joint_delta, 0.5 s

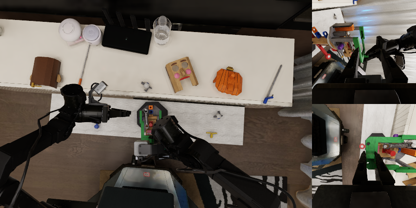R joints 50 101 -89 40 -2 -51, 288 -24 191, -4 50 -86, 100 10 1, 14. L joints -19 100 -62 -21 -63 -40, 374 64 210, 4 -98 -17, -9 -17 98, 44. Camera 384 -34 870, 5 1 -100, 8 -100 -1

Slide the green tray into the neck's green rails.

R484522449527510488486 L500500500500500500501
